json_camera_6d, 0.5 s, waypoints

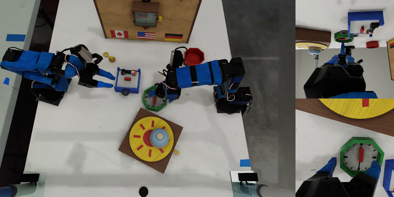R 59 1 624, 1 36 93, -98 -18 7, 62. L -119 -60 564, 86 28 42, 13 -93 36, 18. Camera 623, 0 -37 -93
{"right": {"position": [0.059, 0.001, 0.624], "rotation": [-0.193, 0.914, -0.356, -0.981, -0.178, 0.075], "gripper": 0.062}, "left": {"position": [-0.119, -0.060, 0.564], "rotation": [-0.485, 0.253, 0.837, 0.131, -0.925, 0.356], "gripper": 0.018}}

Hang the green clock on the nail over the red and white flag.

{"right": {"position": [0.053, 0.027, 0.570], "rotation": [0.433, 0.853, -0.291, -0.887, 0.346, -0.304], "gripper": 0.073}, "left": {"position": [-0.118, -0.060, 0.564], "rotation": [-0.484, 0.254, 0.837, 0.123, -0.928, 0.353], "gripper": 0.018}}
